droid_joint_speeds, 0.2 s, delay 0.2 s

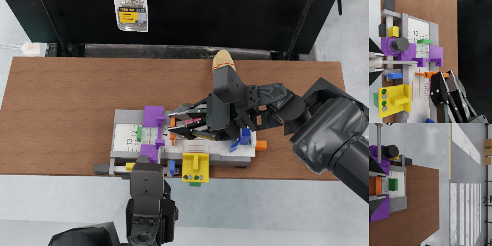R joints -49 -34 72 -76 -38 2 48, 479 4 215, 0 89 -46, 100 0 1, 24. L joints 8 16 -38 -129 50 47 70, 353 38 193, 74 1 -67, 1 -100 -1, 14. Camera 144 -27 936, 42 2 -91, 5 -100 0

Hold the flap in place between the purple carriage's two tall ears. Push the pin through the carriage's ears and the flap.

[-0.01, 0.00, 0.00, 0.01, 0.00, 0.00, 0.01, 1.00, -0.04, 0.04, -0.04, 0.01, 0.04, -0.04, 0.03, 1.00]
